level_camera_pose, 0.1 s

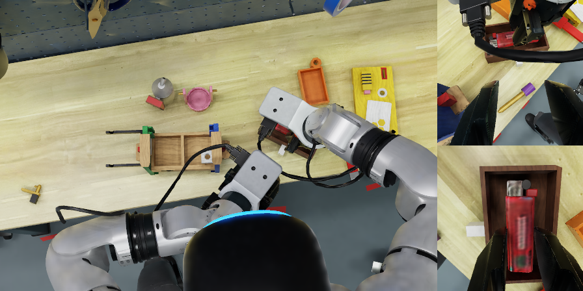R 130 1001 195, -21 96 16, 48 -4 87, 23. L 70 934 116, 43 70 57, 80 0 -60, 42. Camera 1029, 0 99 17, 100 0 0
R533750299479596516548496587023 L518734279543570557580500440042

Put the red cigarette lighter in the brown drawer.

R533752299479596516549496587000
